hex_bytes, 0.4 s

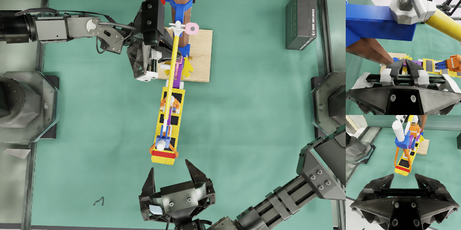R -23 636 -11, -22 59 77, 97 7 23, 74. L -8 607 250, 78 62 -1, -2 0 -100, 2. Camera 795, -3 98 17, 100 3 0

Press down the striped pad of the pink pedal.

7FE7F48147DF7EA7F900580A7F98008088007F1FA7
